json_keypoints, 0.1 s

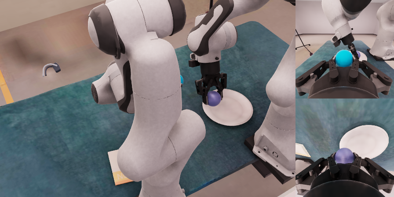R 252 -154 78, -49 13 -86, -4 -99 -12, 59. L 341 -24 163, -3 -96 -27, -100 3 1, 50. Camera -459 564 1118, 59 -35 -73, -51 -86 0
{"right": {"points": [310.7, -169.0, 181.4, 253.9, -114.8, 82.5, 250.5, -192.9, 73.0]}, "left": {"points": [344.5, 91.4, 195.4, 305.4, -22.9, 163.3, 375.6, -25.1, 162.6]}}

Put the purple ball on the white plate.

{"right": {"points": [294.6, -190.7, 181.5, 236.9, -156.6, 80.1, 235.3, -195.1, 75.4]}, "left": {"points": [343.0, 80.5, 195.0, 326.3, -36.0, 167.2, 356.4, -36.4, 167.2]}}
